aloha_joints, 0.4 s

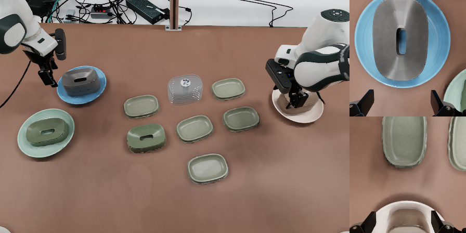R joints -9 16 22 -131 -11 145 -85, 511 -399 83, -1 -1 -100, 96 29 -1, 88. L joints 8 23 -16 -119 11 139 60, 585 457 91, 0 0 -100, -97 -25 0, 88. Camera 0 0 802, 51 0 -86, 1 -100 1
[0.140, 0.400, -0.286, -2.069, 0.193, 2.432, 1.047, 1.00, -0.149, 0.285, 0.385, -2.290, -0.193, 2.529, -1.482, 0.99]

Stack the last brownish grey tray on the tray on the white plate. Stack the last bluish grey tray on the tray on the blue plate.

[0.140, 0.399, -0.286, -2.070, 0.193, 2.433, 1.047, 1.00, -0.058, 0.346, 0.376, -2.302, -0.236, 2.604, -1.338, 1.00]
